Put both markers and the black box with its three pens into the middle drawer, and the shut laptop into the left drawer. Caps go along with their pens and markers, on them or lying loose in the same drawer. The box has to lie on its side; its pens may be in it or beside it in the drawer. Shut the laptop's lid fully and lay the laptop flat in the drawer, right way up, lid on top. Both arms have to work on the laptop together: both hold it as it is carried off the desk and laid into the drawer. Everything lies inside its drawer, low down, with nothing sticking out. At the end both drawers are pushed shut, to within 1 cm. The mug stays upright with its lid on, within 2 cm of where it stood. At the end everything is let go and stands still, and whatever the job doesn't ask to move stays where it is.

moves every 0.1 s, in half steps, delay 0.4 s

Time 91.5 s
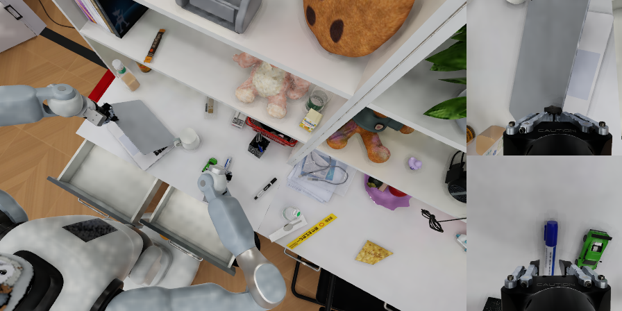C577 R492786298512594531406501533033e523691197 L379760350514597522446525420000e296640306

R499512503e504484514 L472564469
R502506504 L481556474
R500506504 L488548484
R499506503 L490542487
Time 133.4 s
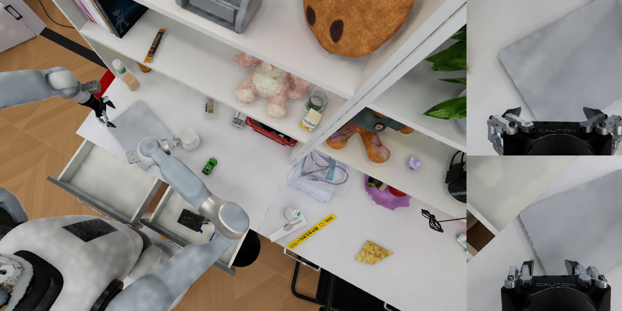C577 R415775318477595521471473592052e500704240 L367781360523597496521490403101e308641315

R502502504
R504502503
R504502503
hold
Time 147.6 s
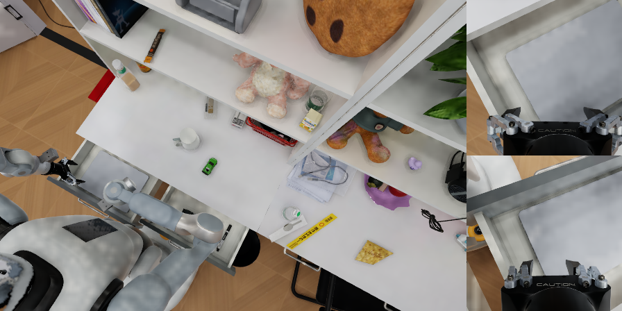C577 R379798275478597509438479576054e480730232 L321803299521598506556493417102e285638294

R502502499 L501500493
hold
hold
hold
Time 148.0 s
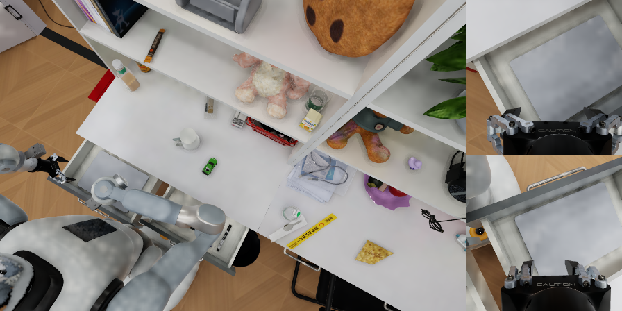C577 R379782277477597510438478575053e482723239 L321788299521598505555493417102e296620295

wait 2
R531498495 L499502487505502502483
R559496490 L495502476512504501483
R575494490 L498504463513506500488
R548494495e553462491 L497504470509504500500
R548494493e556454492 L500502471508502498483
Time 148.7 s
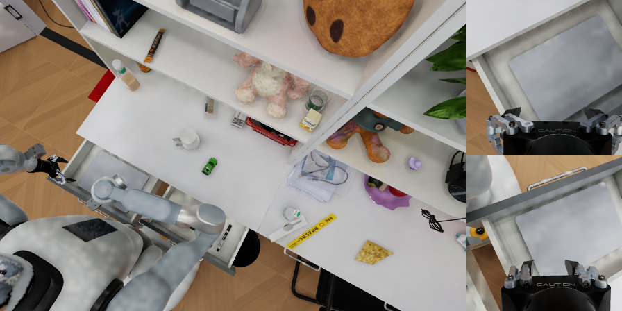C577 R380782276477597510438478575053e483722239 L321788298520598506555493417100e296620295

R564496490 L494504474513504500483
R576498484 L494506463513506500488
R548496489502498499500 L497504470507504501500
R547494487506498499500e546460472 L496502473507502501483
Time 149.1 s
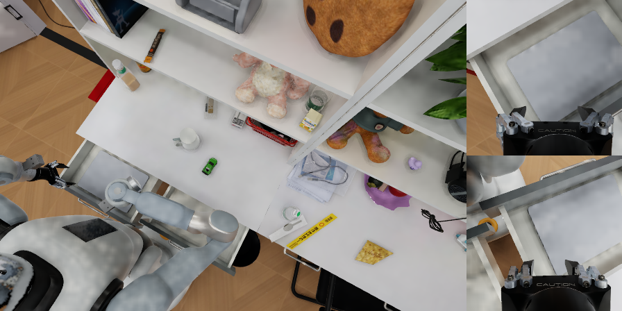C577 R391782274477597509438478576053e494718233 L320788294521597514552501415084e295622295

R555494481508496498500e556452459 L494502474513504500483
R575500472507494497500 L493504461513504500488
R545498479504496500500 L495504471507502501500
R543500473505496497490 L496504473507504501483
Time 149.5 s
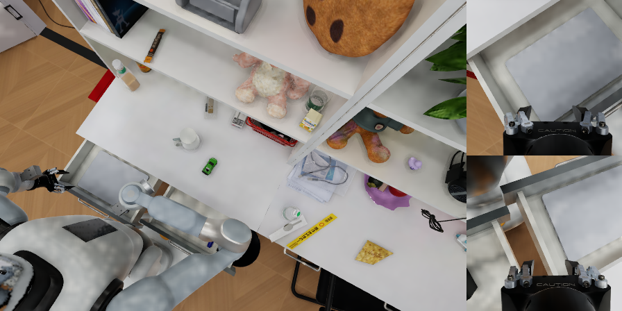C577 R403781272477597510438477575053e504712226 L320789290521595522549509413067e293626296

R550498466512492497490e541462437 L495504476513506500483
R563500455514490496493e546452414 L493506461513504500488
R542500467507492497500 L494504474509502500500
R537500465508492498491 L492506473507504501483
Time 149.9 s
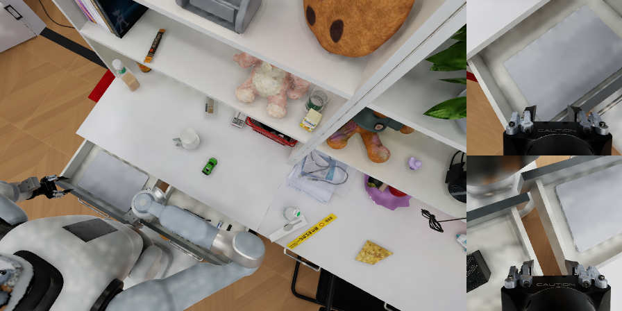C577 R414781268478596515435475572051e513704216 L319789286521593530546517413051e290631296

R546500461516490497491 L493506475513506500483
R557504443515488495494 L489510463514506502488
R532504454508492498500 L490508474508502503500
R533502458510494498491 L493512475507502501487
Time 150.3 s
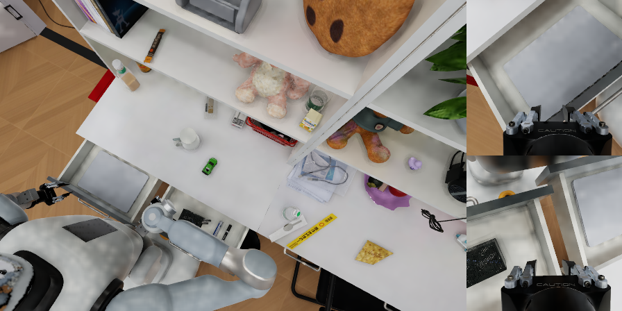C577 R424781262479596521431470566042e520697202 L319789281523590537543525413035e285638295

R543502456515488495491 L494512474512506501487
R553506438514488496494 L492516464512506503492
R534504455508494498500 L492512477508502503500
R537506456507494497491 L497520479503502501500
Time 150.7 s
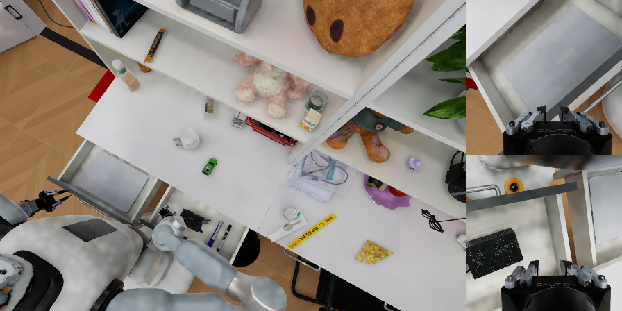C577 R433781255480593530426465557034e524688184 L319790276524586544541532415018e281647292

R543502456515488495491 L502526481504502500500
R556506441515490495494 L506530480
R538508454507494497500 L502520486
R541510456507494497492 L502518495503502501494
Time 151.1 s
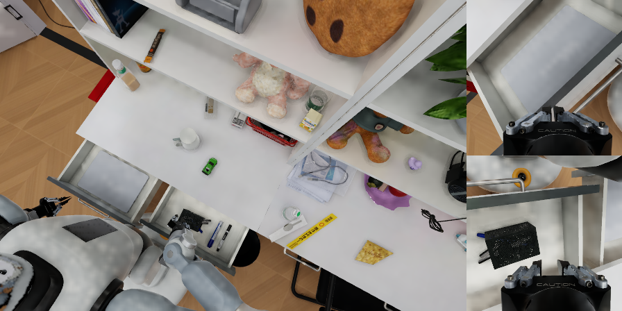C577 R442782247480590539421462548026e523677165 L319793272525583549538538416006e277656288

R546504457514490496492 L507522497504502503494
R563512437513492494494 L510524498
R541510456507494497500 L508516503
R539514451506496495500 L507514506
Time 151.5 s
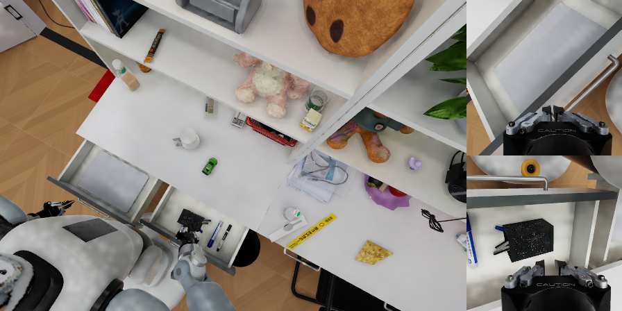C577 R450781239479586547417459537017e518665149 L320797268525583550538539416004e274663285

R537508447512492497500 L510516507
R549516426509492496500e482450491 L511516510
R536514450505496496500e495468503 L506510508
R526514446503496496490 L507506515
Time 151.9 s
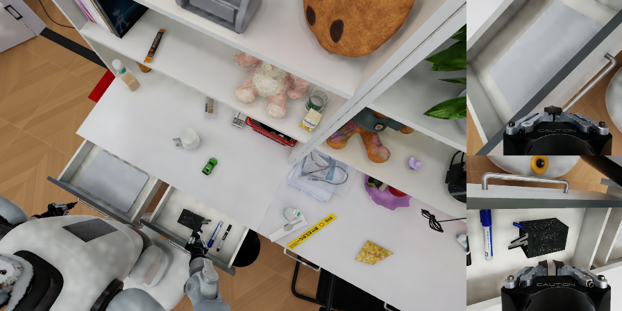C577 R459782231478581554414458528011e511654139 L322801267525583551537540416000e273667282

R516510440505496497490 L507502521
R523520417503498496495 L510500526
R513516443 L507498519
R505518440 L512498525
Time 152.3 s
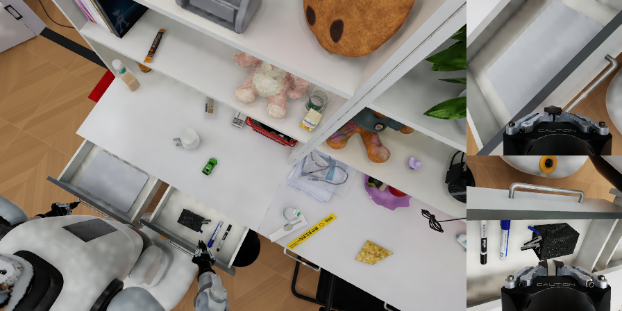C577 R465783222477578559412458520008e508647137 L324803268525583551537540416000e272669281

R498516435 L518498538
R497522418 L525496550
R500516443 L522494543505500497500
R498534457 L524494546
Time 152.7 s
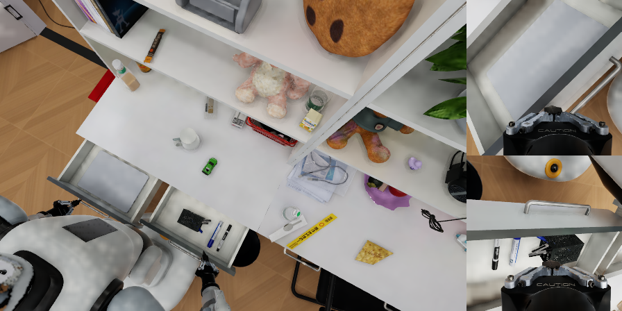C577 R468785210477576561411459517000e507644136 L325804270524583550537540416000e273668282

R496554462 L526498552
R495554460 L527496554
R501550484 L533492566505502497500
R508554507 L536494572
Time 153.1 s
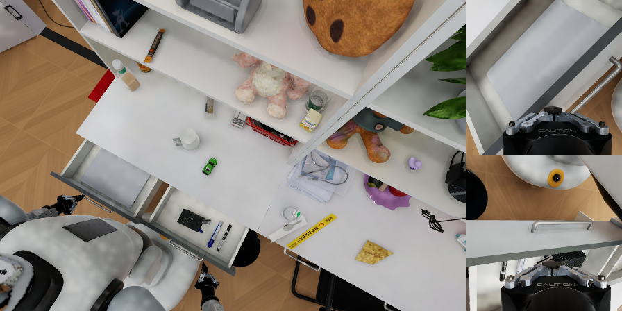C577 R468788199477576561411459518000e508645138 L328804276524583550537540416000e273667283

R516534530 L540494581
R523512540 L544492585505500497500
R533500557 L540490576505500497500
R536498567 L533490566505500497500
